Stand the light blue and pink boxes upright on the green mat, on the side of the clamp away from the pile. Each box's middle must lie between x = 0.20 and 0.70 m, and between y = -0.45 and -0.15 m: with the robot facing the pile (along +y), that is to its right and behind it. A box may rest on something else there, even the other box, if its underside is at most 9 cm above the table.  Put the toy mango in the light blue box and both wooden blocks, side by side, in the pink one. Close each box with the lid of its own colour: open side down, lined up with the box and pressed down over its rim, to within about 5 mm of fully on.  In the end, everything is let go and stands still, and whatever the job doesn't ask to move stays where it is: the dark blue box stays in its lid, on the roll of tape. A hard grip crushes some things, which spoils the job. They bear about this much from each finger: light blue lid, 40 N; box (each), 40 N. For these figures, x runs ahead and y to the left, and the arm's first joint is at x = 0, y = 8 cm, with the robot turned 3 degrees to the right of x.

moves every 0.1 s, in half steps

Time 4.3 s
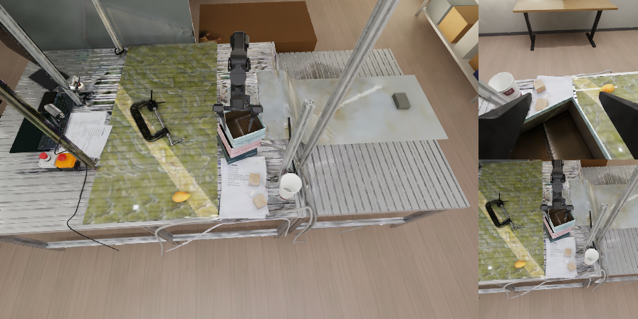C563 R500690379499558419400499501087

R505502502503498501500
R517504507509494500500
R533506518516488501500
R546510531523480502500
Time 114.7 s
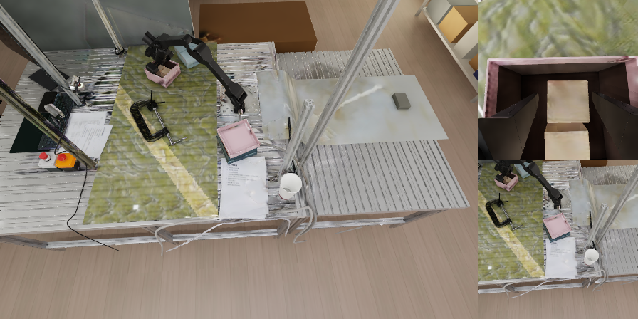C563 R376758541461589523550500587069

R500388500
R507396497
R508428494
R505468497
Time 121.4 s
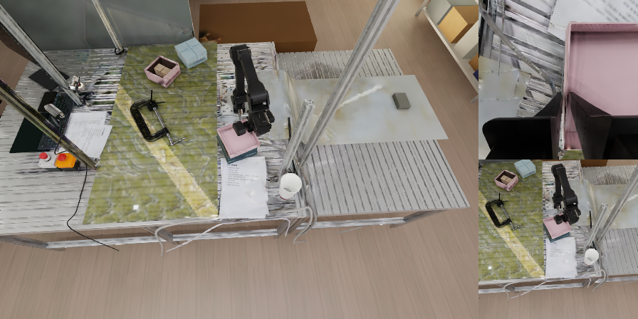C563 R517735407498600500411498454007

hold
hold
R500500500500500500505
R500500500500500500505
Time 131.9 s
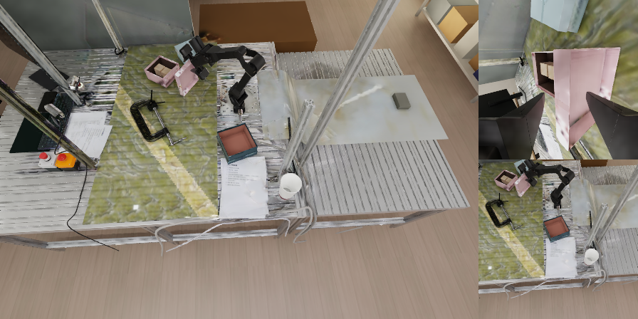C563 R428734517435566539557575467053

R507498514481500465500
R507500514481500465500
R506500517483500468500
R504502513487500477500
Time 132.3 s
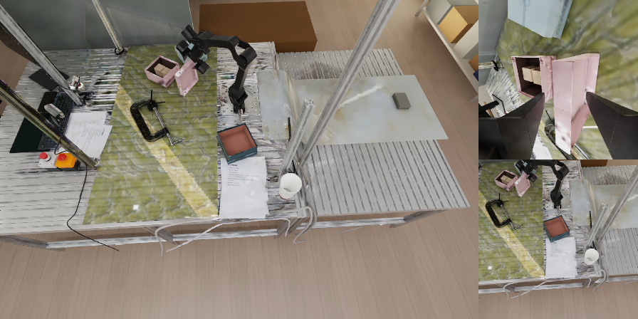C563 R430734520452583529572556458053

R503502512489500481500
R504502513489500481500
R504500513488500479500
R502500508493500486500
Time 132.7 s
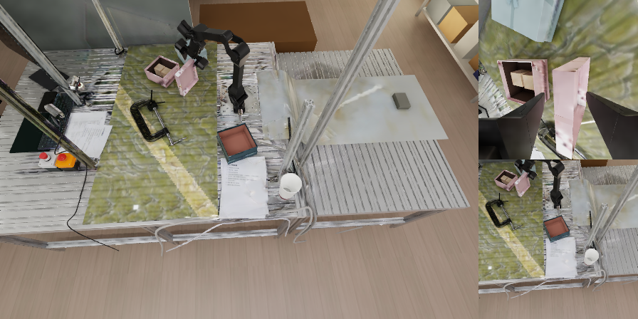C563 R430734522464590522578543454053

R502500508494500487500
R502502508491500486500
R503500510490498485500
R504502509492498484500
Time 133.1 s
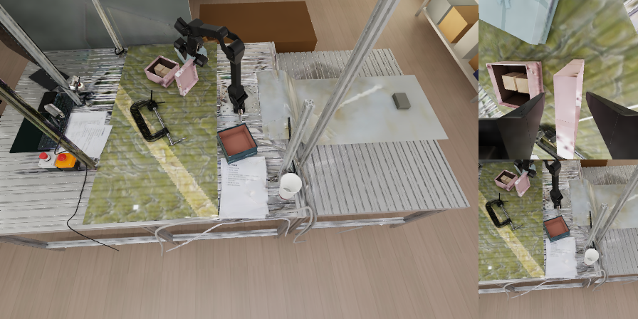C563 R431734524473595517582532452053

R503500507494500487500
R501502506491500486500
R502502508490500483500
R504504509489500481500
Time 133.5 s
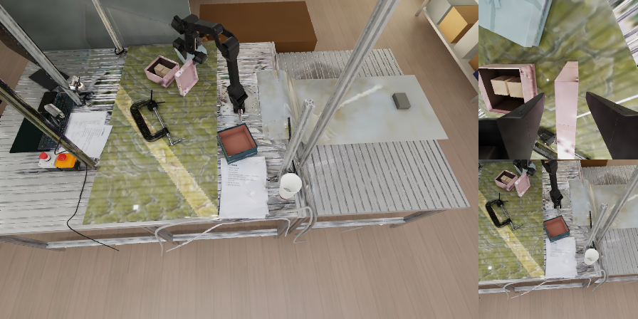C563 R431735526483598511585520451053

R503502507491500482500
R503502505490500480500
R503504505488500479500
R503504507487500477500
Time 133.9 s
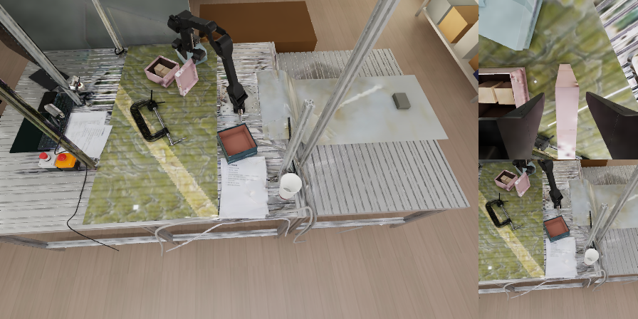C563 R432735527497600503586504450053

R503502505491500486500
hold
hold
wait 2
R500500500500500500495
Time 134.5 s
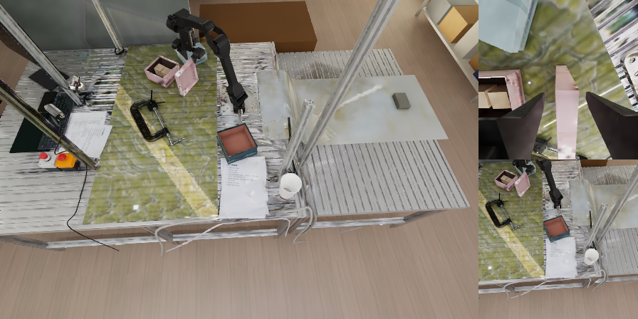C563 R432735528501600501586499450050

R500500500500500500495
R500500500500500500490
R500500500500500500495
R500500500500500500490
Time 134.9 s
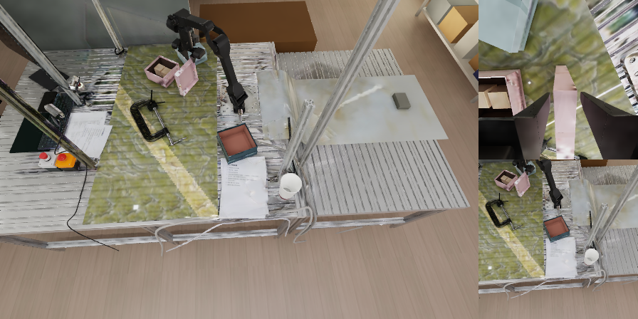C563 R432735528501600501586499450036

R500500500500500500495
R500500500500500500490
R500500500500500500490
R500500500500500500490
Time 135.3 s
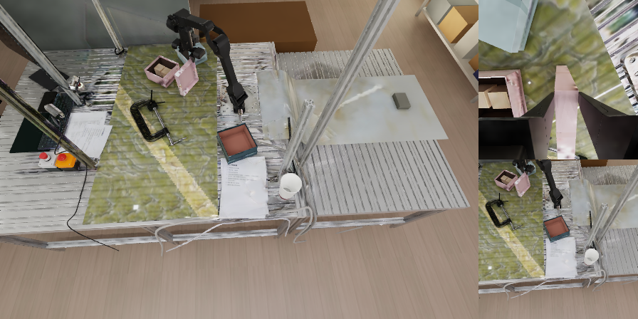C563 R432736528501600501586499450027

R500500500500500500490
R500500500500500500490
R500500500500500500495
R500500500500500500495
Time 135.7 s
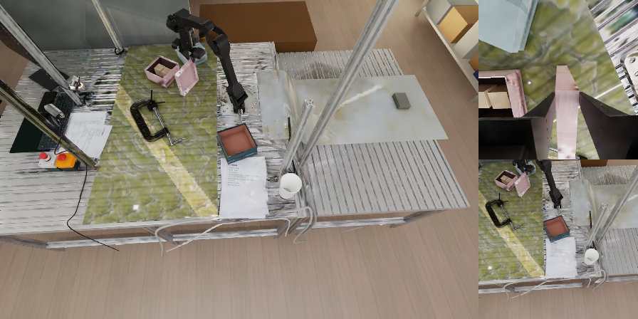C563 R432736528501600501586499450026

R497490499505500506495
R497482499508498512505
R495478498513498518500
R494476496515498522500
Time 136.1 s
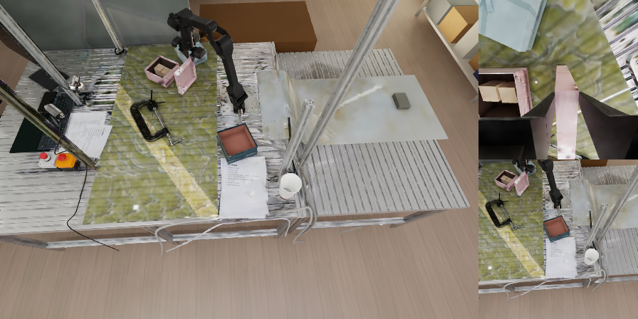C563 R431732527492599507587510451026

R492476497517498525500
R492476497517498525500
R492478497517496527500
R491476495517496527500
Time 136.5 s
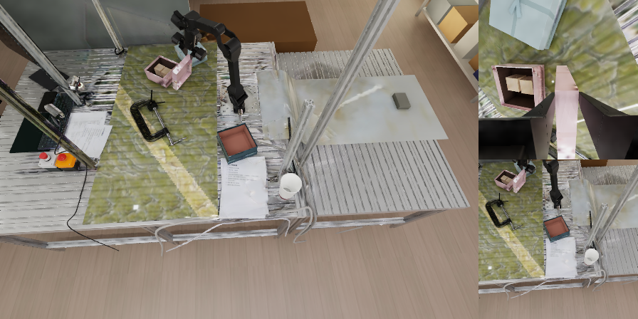C563 R430728527474595519584531455026

R493476495520496528500
R494474496520498528500
R492474497521498530500
R492474497519498531500
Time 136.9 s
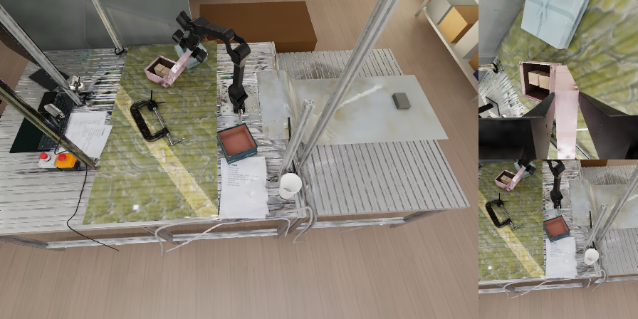C563 R428723526456584531576553463026

R488480499517496527500
R484480503516496524500
R482486509514498520500
R480492510512498521500
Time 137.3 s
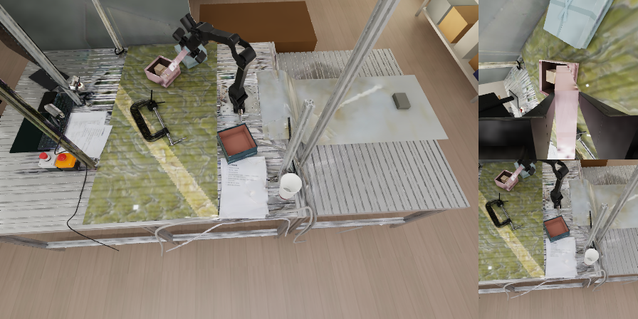C563 R425720527443572538567568470026

R481502511510498517500
R481506511509498514500
R481508511509500514500
R480510510509500514500
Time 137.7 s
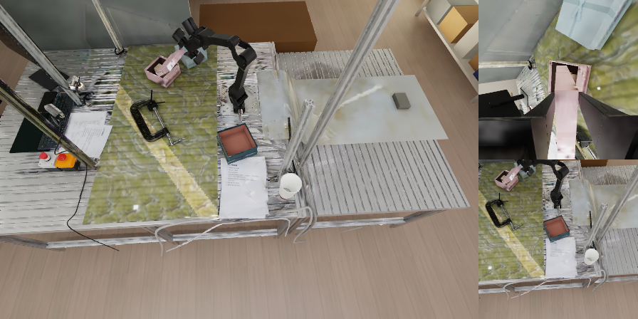C563 R421721530435563542559577476026

R482512509508498512500
R483510510508498512500
R481510511508498512500
R483510510509500514500
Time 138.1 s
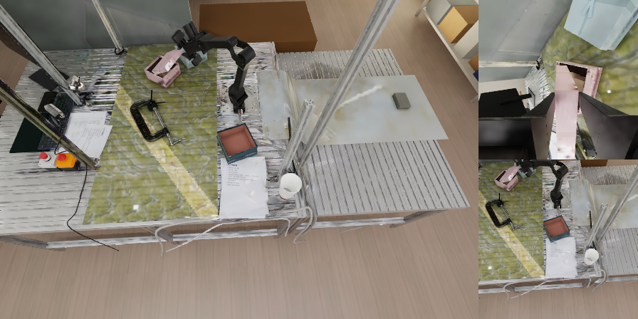C563 R418723532430555545553583481026

R483512510509500514500
R483512510508498512500
R483510510508498512500
R482512509508498512500
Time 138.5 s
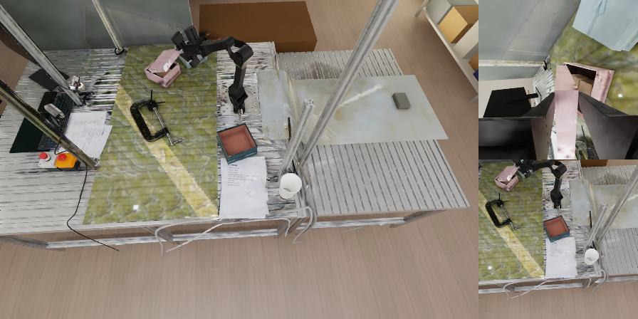C563 R414725534425546548546588487026

R482512509508498512500
R482514509508498512500
R485512510508500512500
R485514510507500510500
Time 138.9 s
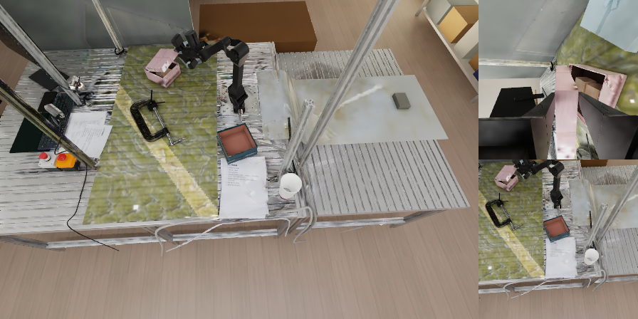C563 R411728536421537549538592492026

R485514510505498511500
R486514509505498511500
R491510504503500507500
R493510503504500505500
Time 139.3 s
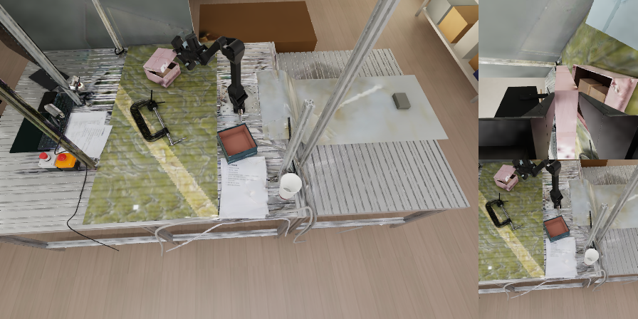C563 R408730538419531550533594496026

R491510504505500506500
R491510504503498507500
R492508506503500505500
R494508505503500505500
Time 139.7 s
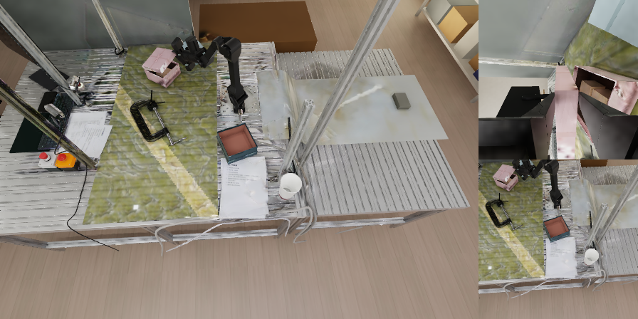C563 R406732539418526550529596498026

R493508503504500505500
R495508503503500505500
R495508503502500504500
R495508503502500504500
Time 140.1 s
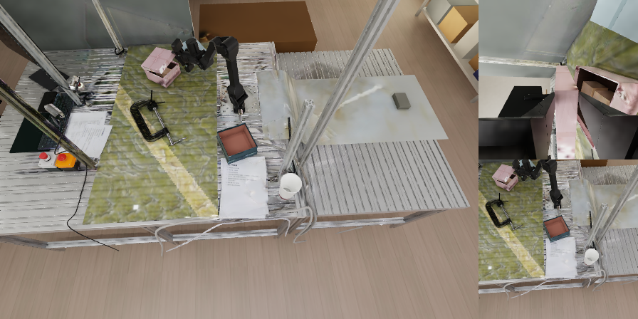C563 R405733539417522551526597500026

R493508503502498504500
R495506503503500505500
R495506503
R495506503504500503500
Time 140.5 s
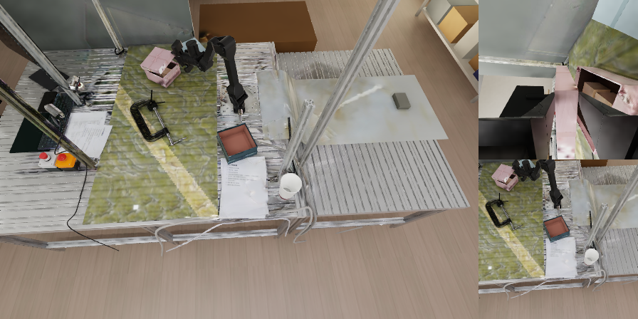C563 R404735540416519551523597502026

R495508504504500503500
R495506504503500505500
R495506504503500505500
R495508503
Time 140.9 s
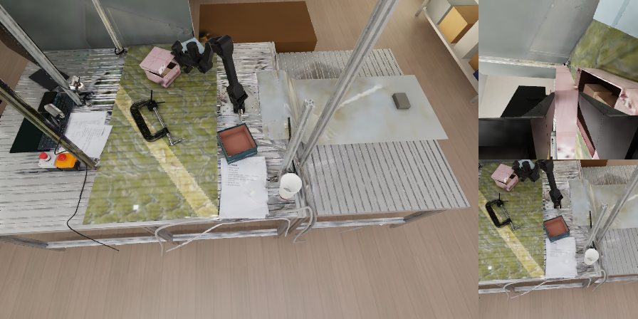C563 R403736541416516551521598504026

R496504502
hold
hold
hold
R499506498501498502500
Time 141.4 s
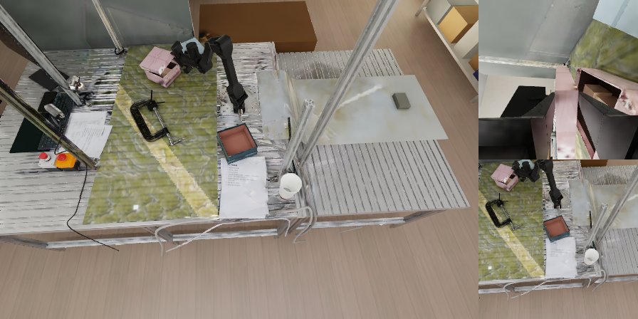C563 R403736541415515551520598504026

R498514501501496502500
R497520499
R500520500499498503500
R500518500499496503500
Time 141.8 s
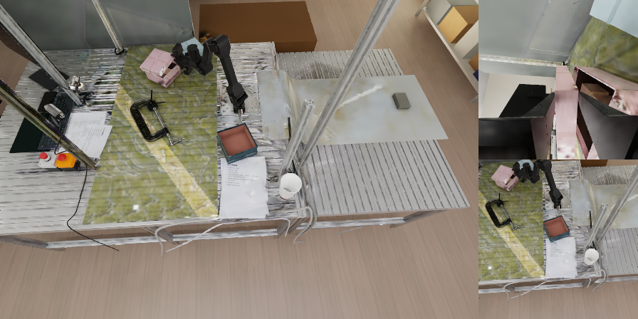C563 R402740541414514549519598505026

R500518500
R506514504
R512510503
R512506501
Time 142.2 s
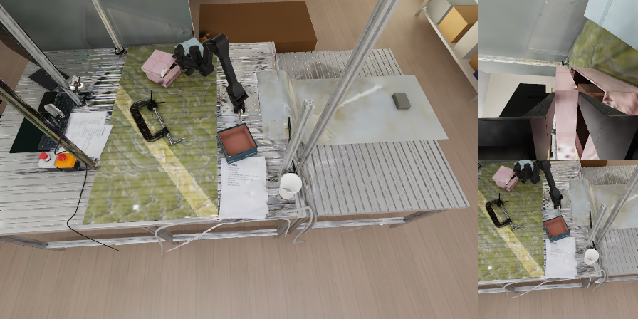C563 R404742542414513548518598505026

R512506501501500502500
R512504503
R512506503
R508504503
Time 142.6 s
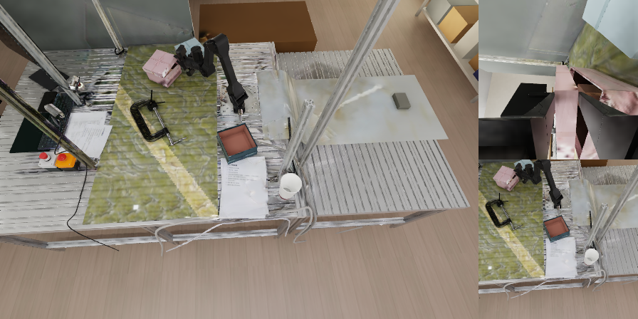C563 R406742542413512548517598506026

R504508500
R502510499498500501500
R502512499
R503510501499500503500
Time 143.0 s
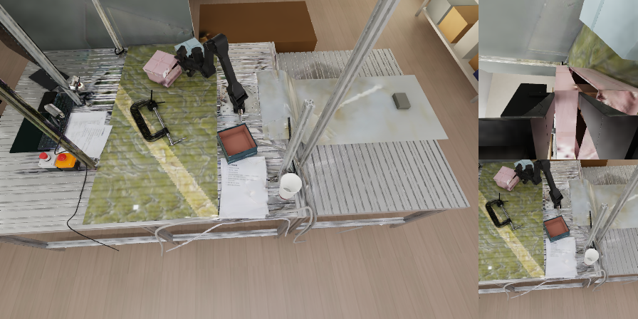C563 R406744542413512548516599505026

R502510499
R502510499499500503500
R502510499
R502510499498498501500
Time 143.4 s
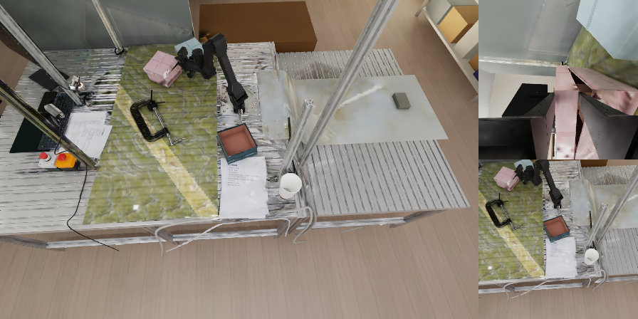C563 R406745542413510548514599505026

R503508501499500503500
R503510501
R502512499499500503500
R503510501
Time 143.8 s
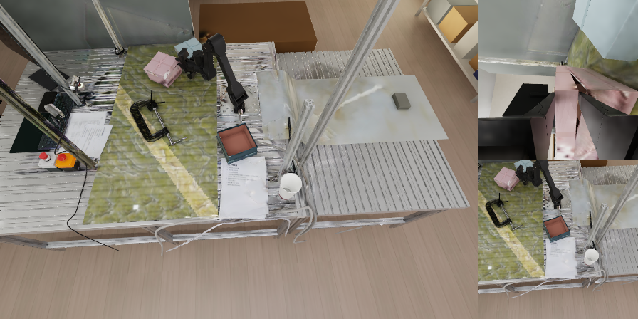C563 R407747542413509548513599505026

R502506499
hold
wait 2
R500500500498500501514
R500500500498500501507
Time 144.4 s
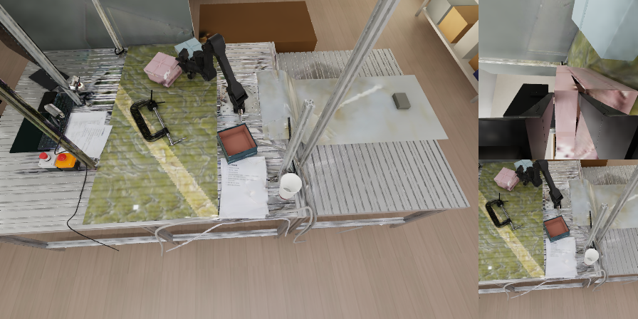C563 R407747542413508548512599504034

R507500497
R514502493499500498495
R512500492
R510498493
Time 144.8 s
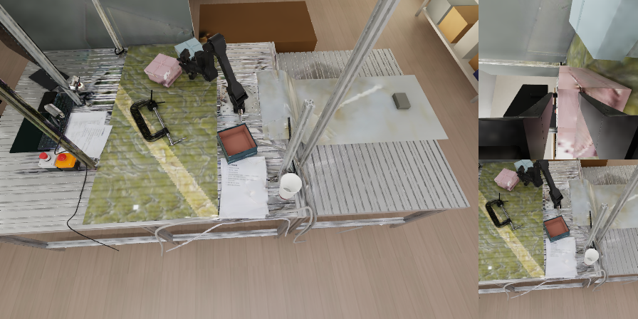C563 R409748542413510548513599503032

R512498492
R512498492
R511498495
R511498495
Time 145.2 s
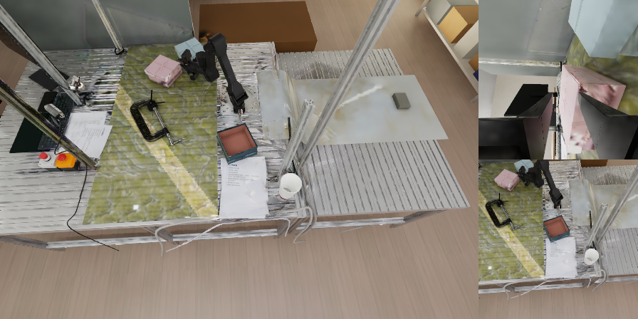C563 R411748540413510548513599503032

R510498493
R508498494
R504490498494500487500
R498484501485500474500
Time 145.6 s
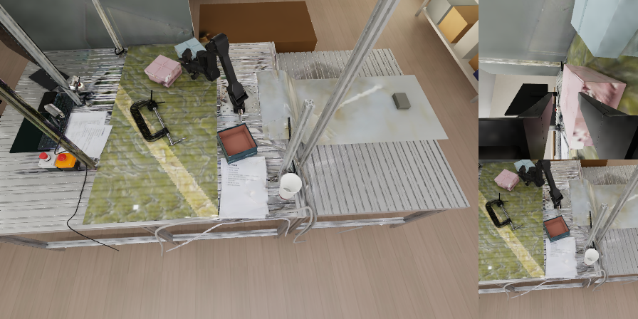C563 R412746539413515548517598501032

R498482501481500465500
R498482501479500466500
R500484500489500481500
R500494500497500495500
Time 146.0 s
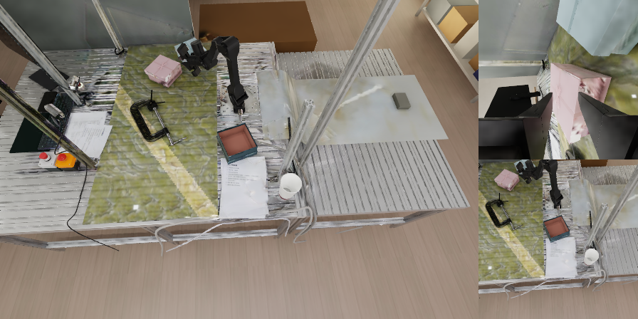C563 R413744539418536545536593490032

hold
hold
hold
hold
R492498502497500495500
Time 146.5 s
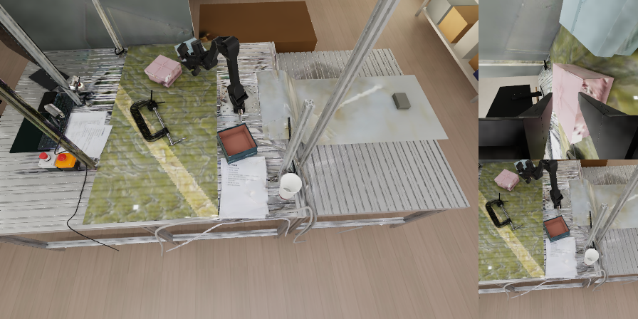C563 R412743539418536545536593490032

R486500502493500490500
R482498504491500486500
R482498504493500486500
R480500505497500493500
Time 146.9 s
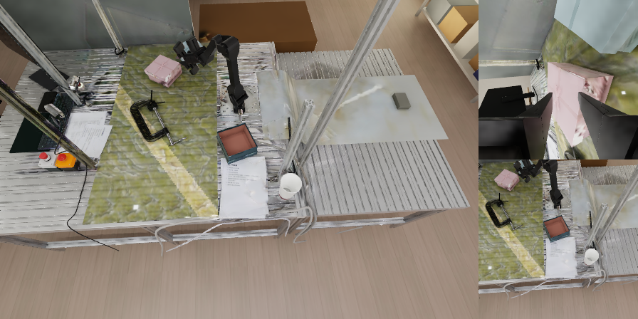C563 R409744540422545543544589486032

R480502505
R479504503
R480502505
R480506505
